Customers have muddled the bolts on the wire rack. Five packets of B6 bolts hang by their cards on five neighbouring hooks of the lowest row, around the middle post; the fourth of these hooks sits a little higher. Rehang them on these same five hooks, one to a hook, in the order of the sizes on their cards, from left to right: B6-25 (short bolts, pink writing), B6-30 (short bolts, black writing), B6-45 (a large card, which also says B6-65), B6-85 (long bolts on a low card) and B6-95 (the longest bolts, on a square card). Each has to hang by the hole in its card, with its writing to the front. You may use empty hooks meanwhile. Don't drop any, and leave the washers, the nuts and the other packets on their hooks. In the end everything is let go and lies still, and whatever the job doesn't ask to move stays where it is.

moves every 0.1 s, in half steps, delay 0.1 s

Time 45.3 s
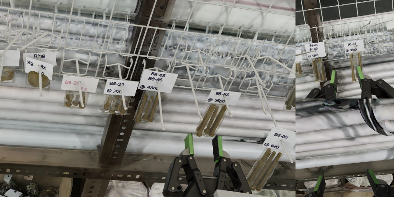C544 R661696430487557581599502515088e639662266 L566659395490475596599500511044e488661251

L514502500
L510502503
L507504511
L511502511
L511502511
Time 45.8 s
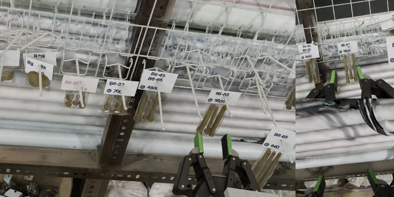C544 R661696430487557581599502515088e639662266 L569659397490474596599500510044e491661253

L509502509
L509502511
L507502509e514510502
L504502502e508510499
hold
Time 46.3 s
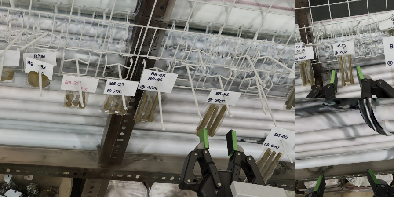C544 R661696430487557581599502515088e639662266 L572659400490475596599500510044e494662254

L498502496
L498502500
L498502500
hold
hold
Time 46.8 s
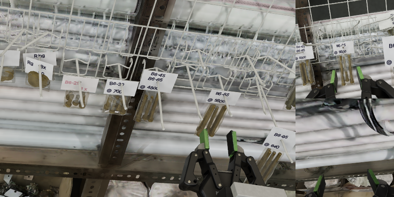C544 R661696430487557581599502515088e639662266 L572659399490475596599500510044e496663255

L497500522502498502500
L495502544502494502500
L497502560
L502500555
L501498526500502500460
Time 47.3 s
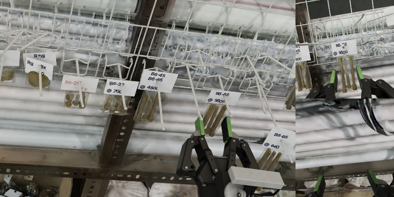C544 R661696430487557581599502515088e639662266 L570659408487474596599501514044e500663258

L502500504500502500460
L505498494500502500460
L500498500500500500468
L498494500500500500469
L500490498500500500469
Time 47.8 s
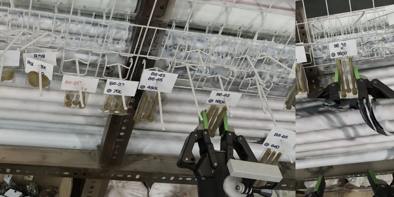C544 R661696430487557581599502515088e639662266 L570659410488474596599501513031e501663258

L505492474
L507496453
L505498436
L503498438
L503498438e467512470
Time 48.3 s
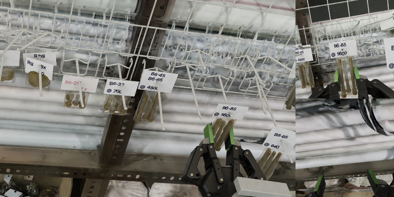C544 R661696430487557581599502515088e639662266 L572658400488474596599501513031e496663255

L504498434e465516468
L499498458
L481494474
L468492482498500498490
L462488478
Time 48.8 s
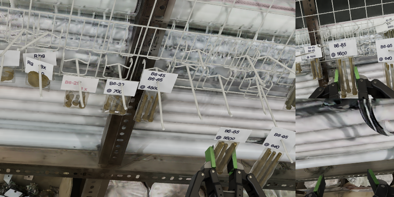C544 R661696430487557581599502515088e639662266 L570657389487474596599501513031e488665249

L462490482498504500490
L466492498
L478494501
L482492496
L487494494
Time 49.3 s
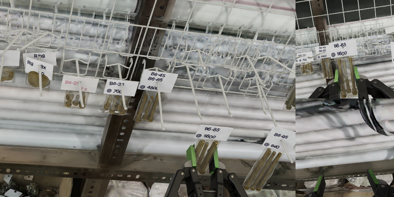C544 R661696430487557581599502515088e639662266 L562655386488476596599500512031e480663246

L488494501498502500490
L489494505
L487494507e494506495
L487498505e497506494
L494498501
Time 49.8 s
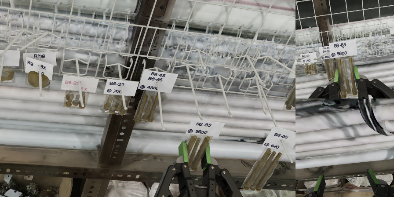C544 R661696430487557581599502515088e639662266 L559654387489477597599500512031e478663245

hold
hold
hold
L499498512
L497500524502500498490
L496502536
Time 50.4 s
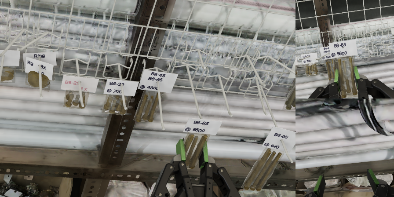C544 R661696430487557581599502515088e639662266 L558654388489476597599500511031e478664245

L500502538
L499500542
L497498546
L497500544
L501498526
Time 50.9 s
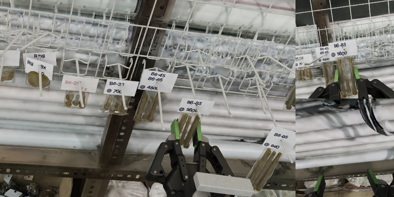C544 R661696430487557581599502515088e639662266 L556655399488476596599499512031e486664248

L502498516
L500500516
L499502522
L500500520
L502500516
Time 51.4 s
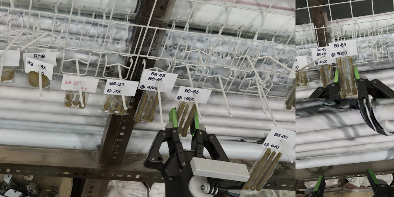C544 R661696430487557581599502515088e639662266 L556655404489476596599499512031e490664250

L500500514e516508504
L500502516
L501500512
L502500504
hold
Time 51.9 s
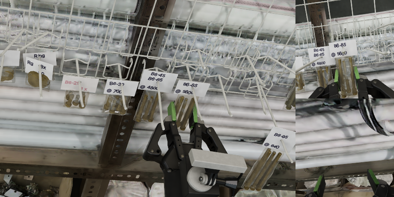C544 R661696430487557581599502515088e639662266 L556655407489476596599500512031e493665252

hold
hold
L502502500500500500514
L502504500500500500513
L500504500500500500513
L500502502500500500507
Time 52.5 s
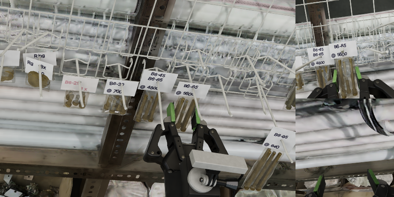C544 R661696430487557581599502515088e639662266 L556655407489476596599500511041e493665251

L503506474
L506508446
L507512424
L503516426
L502516448
